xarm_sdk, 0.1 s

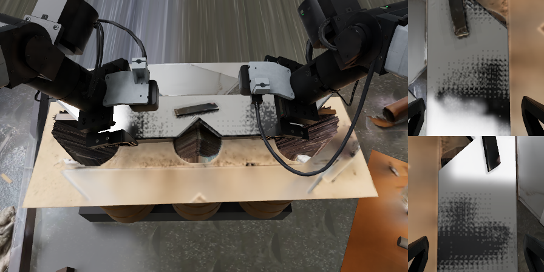R 341 -120 124, 13 46 -88, 99 5 17, 98. L 332 121 121, 16 -45 -88, -99 -3 -16, 98. Camera 48 7 562, 48 -3 -88, -2 -100 3
right.set_servo_cartesian([340.5, -120.0, 123.9, 169.3, -26.6, 97.4])
right.set_gripper_position(850)
left.set_servo_cartesian([331.6, 121.0, 120.6, -169.8, -27.0, -92.6])
left.set_gripper_position(850)

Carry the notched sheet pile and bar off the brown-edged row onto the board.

right.set_servo_cartesian([342.9, -120.4, 117.0, 170.4, -26.2, 96.9])
left.set_servo_cartesian([336.0, 121.2, 116.5, -170.4, -26.4, -91.9])
